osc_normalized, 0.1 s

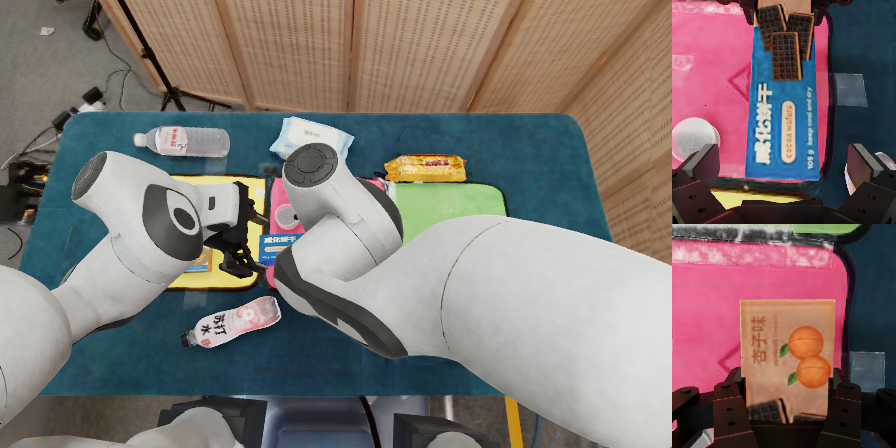R 394 13 120, 1 -11 -99, -99 -14 0, 45. L 373 155 158, 7 -48 -87, -99 -15 0, 85. Camera 153 -4 850, 37 3 -93, 9 -100 0

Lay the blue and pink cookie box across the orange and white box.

[0.000, 0.007, 0.001, 0.000, 0.000, 0.000, 0.88, 0.008, -0.039, -0.059, -0.002, 0.006, -0.002, -1.00]
